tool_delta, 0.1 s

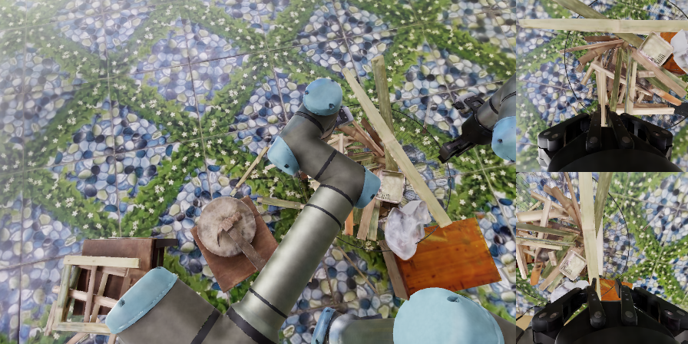R 538 720 246, 7 98 -17, 93 0 38, 42. L 176 783 295, 16 99 3, 37 -3 -93, 11. Camera 1180, 0 96 27, 100 0 0

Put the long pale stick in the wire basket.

R500500500500500500499 L560543514500493510490
